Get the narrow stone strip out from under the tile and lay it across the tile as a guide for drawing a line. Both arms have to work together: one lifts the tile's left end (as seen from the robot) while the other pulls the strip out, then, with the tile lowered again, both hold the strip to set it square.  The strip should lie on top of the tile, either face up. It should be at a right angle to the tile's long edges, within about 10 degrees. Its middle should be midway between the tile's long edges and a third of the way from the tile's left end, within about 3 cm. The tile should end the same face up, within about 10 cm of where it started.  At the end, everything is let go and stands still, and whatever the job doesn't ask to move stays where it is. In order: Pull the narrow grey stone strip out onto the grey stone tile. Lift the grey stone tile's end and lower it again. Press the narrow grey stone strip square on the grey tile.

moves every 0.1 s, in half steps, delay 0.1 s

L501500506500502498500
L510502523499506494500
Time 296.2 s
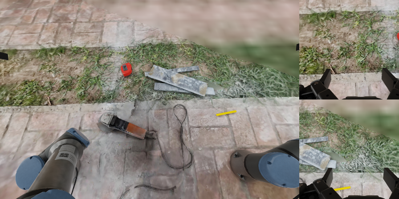C566 R629581334498587549600502501088 L363580330497588548600503501088

L522504546497512488500
L538508573496518480500
L554514597494522473500
L572524617491526467500
L593534632487530465500
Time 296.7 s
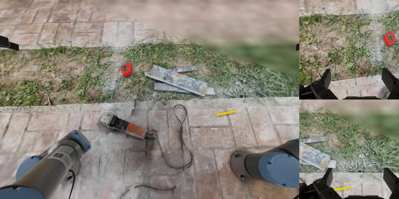C566 R629581334498587549600502501088 L370581344514588545599489490088

L616548642483534462500
L642564647479534460500
L668584643475534460500
L691602635471534459500
L713618618469534463500
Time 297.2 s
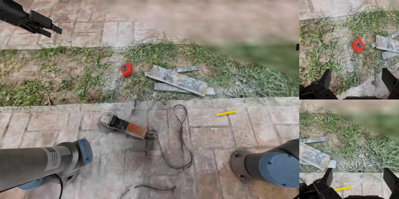C566 R629581334498587549600502501088 L400595376550584523585458470088

L727632598467532465500
L735642572465530469500
L733648546464526473500
L725648521464524477500
L709642500467522481500
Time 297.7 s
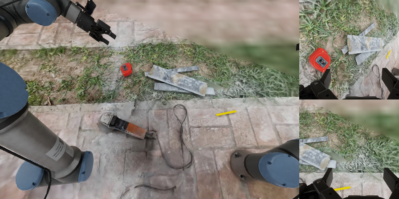C566 R629581334498587549600502501088 L451625394571570489564430467088

L684630488471518485500
L650612479475514490500
L612586477480510494500
L570554482488508495500
L531524491
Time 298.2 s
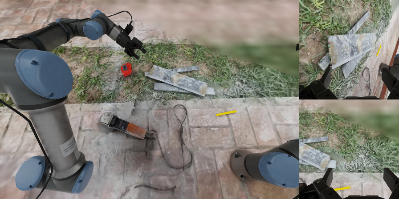C566 R629581334498587549600502501088 L486650391574558467553419476088

L508506499
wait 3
R498502504
R491504511498504504500
R482510525496510506500
R471516538493516509500
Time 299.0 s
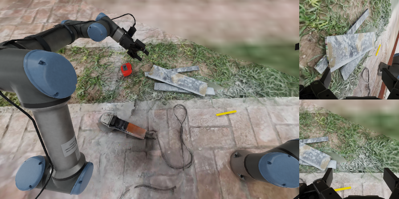C566 R628581335498587549600503500088 L488652390574557465552418476088

R462522549491520511500
R453528560489524515500
R444536569487528517500
R435546577486532519500
R427556580484536519500
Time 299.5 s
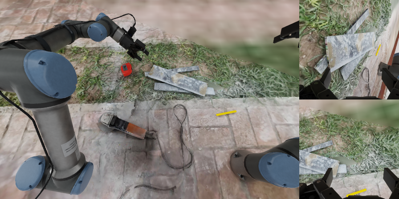C566 R619587347497591542597512481088 L489652390574557465552418476088

R421564584482540519500
R414574585481542516500
R408584587481546516500
R405594584481546514500
R403602580481548514500
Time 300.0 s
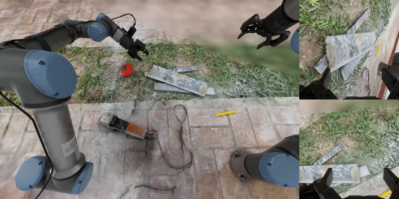C566 R600604365496595530584520449088 L489652390574557465552418476088

R403612574479548512500
R404618566479550510500
R405622560481550506500
R407626552482548504500
R412626545484546505500
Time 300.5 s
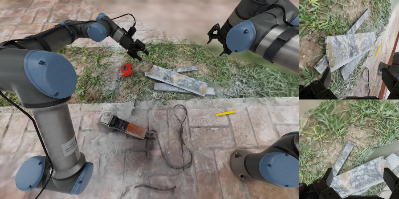C566 R579630381497599516557515419088 L489652390574557465552418476088

R421624535484544503500
R427618528486542501500
R436610521486536499500
R443602515488532499500
R453588510490528499500
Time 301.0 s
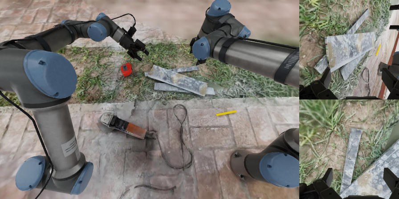C566 R562656388499600505527505404088 L489652390574557465552418476088

R461572507492524499500
R471552506494518499500
R482532504496510500500
R492514501
R498504500
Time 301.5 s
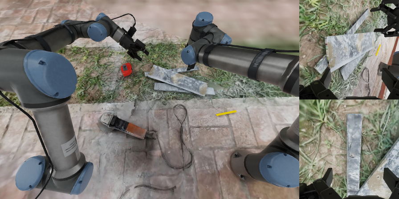C566 R556669389500600500513500401088 L489652390574557465552418476088

hold
hold
hold
R494510501500502500461 L504510502
R490518503500502500461 L507520507
R488526505500502500461 L511526509500498502500
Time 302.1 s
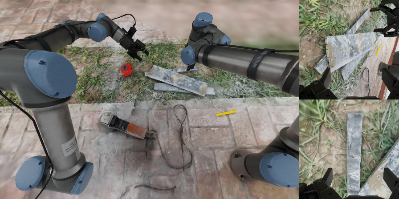C566 R555670389500600500512500401080 L489653390574557465552418476088

R488524505500502500477 L509526509
R492516503500502500493 L506516504
R494514503 L506518503
R496514504 L506516504
R494518503 L507518507
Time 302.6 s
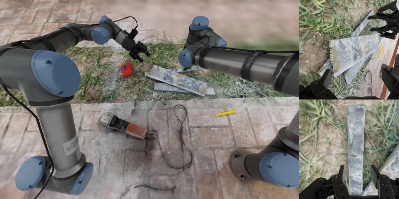C566 R553674390500600499511499401048 L491657391574558466553418476088

R494516501 L505514506498500500500
R496514502 L506514504
R498514500 L506514504
R498512500 L506512504
R500512500 L506510504
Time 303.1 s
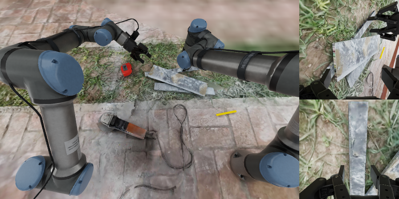C566 R552678390500600500511500401049 L492661393574557465553418477088

R500510500 L504510502
R500510500 L504510502
R500510500 L504508502
R500510500 L504508502
R500508500 L504506504
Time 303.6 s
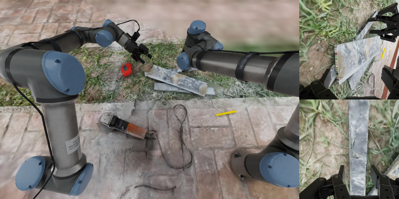C566 R552680390500600500511500401049 L493663393574557465553418477088

R500506500 L502506502
R500506500 L502504502
R500506500 L502504502
R500506500 L502506502498498500500
R500506500 L502506502
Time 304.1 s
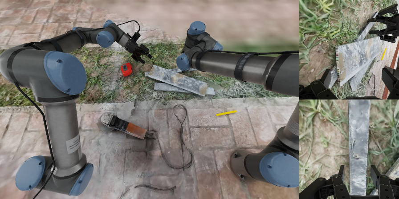C566 R552681390500600500511500401049 L493664394574557465553418477088

R500506498 L502504502
R500508498 L502506500
R500508500 L502506502
R500506500 L502506502
R500506500 L502506502
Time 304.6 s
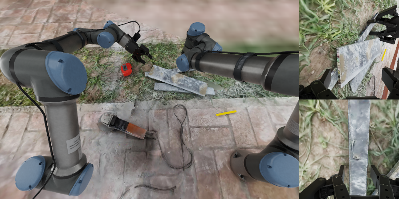C566 R552682390500600500511500401049 L494665394575557465553418478088

R500504500 L502504502
R500504500 L502504500
R500504500500502500460 L502502500
R500504500500502500460
R500502500500500500460
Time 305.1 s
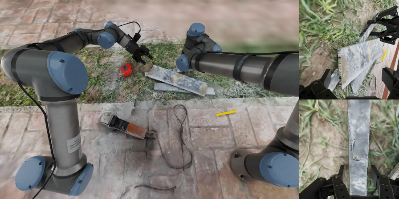C566 R552683390500600500510500401041 L494666394575557465553418478088

R500500500500500500467
R500500500500500500467
R500500500500500500467
R500492500500500496490
R500482500501500492490
R500474500501500488490
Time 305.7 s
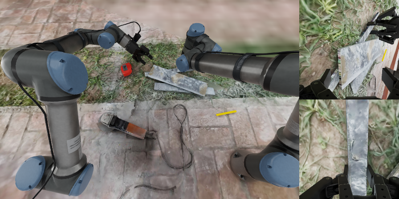C566 R552682390501600500510499401034 L494666394575557465553418478088

R500468502503500488490
R498468502503500488490
R498466502503500490490
R498466504503500490490
R498466504503500490490
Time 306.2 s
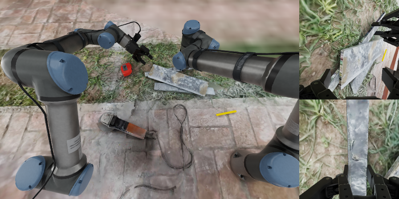C566 R552677390510599500510499401034 L494666394575557465553418478088

R498476504503500494490
R500486504
R500492504
R500494504
R500494502
R500494502
R500494502
R500494502
R500494502
R500494502
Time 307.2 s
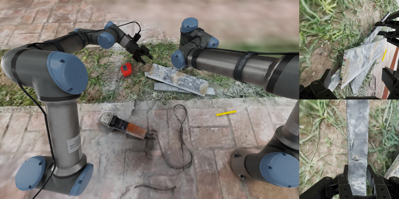C566 R552674390514599501510500401034 L494666394575557465553418478088

R500496502
hold
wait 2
L506510501510500495460
L512520499521500490460
L518526498527500486460
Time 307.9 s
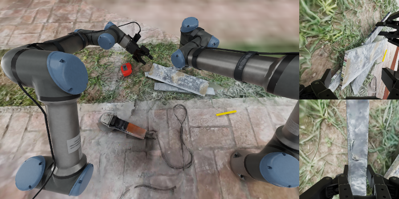C566 R552674390513599501510500401034 L495668394575557467551418476079

L520520498527500488466
L522520496521500492481
L522520496517502493490
L525518494508502495500
L525520494
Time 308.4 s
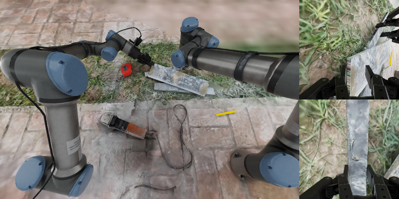C566 R552674390513599501510500401034 L499673394580556477545419462036

L525518492
L523516494
L516510495
L510506497
L504502500500500500464
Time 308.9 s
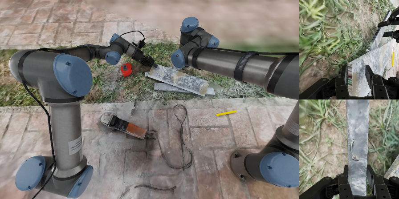C566 R552674390513599501510500401034 L504676392580555477544419461036

L502502500500500500464
L500500500500500500466
L500500500500500500473
L502494500494500503473
L502488498487498507473
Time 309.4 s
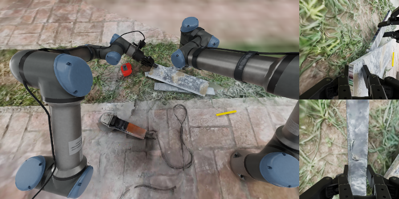C566 R552674390513599502510500401034 L504676392580555476544419461027

L504478498477498512490
L504472496473500516490
L506464499473500514490
L504466498479500512475
L504466498488500505476
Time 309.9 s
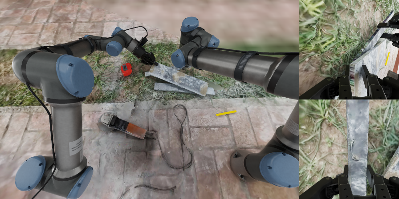C566 R552673390513599502510500401034 L505671392575557467552418476024

L506466499496502504477
L506466499500500500478
L508460501
L506472501
L502486500
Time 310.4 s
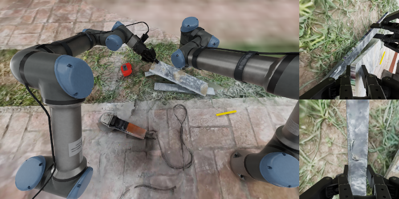C566 R552673390513599502510500401034 L506665391574558465554418479021

L502494500
L502494500
L502494500
L502494500
L502494500
L500494500
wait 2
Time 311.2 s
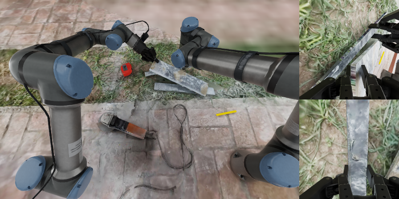C566 R552673390513599502510500401034 L506664391574558465554418479021

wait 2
R502500502499500506490
R504500504497500514490
R511498509499500514490
R515494511499500510490
R521490514
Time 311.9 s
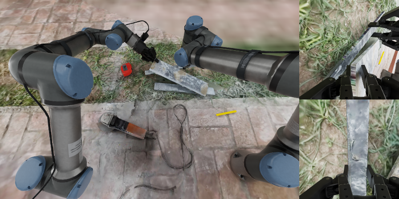C566 R553674391507600500510500401034 L506663391574558465554418479021

R523488514
R527486516
R527486518
R526488520
R526490520
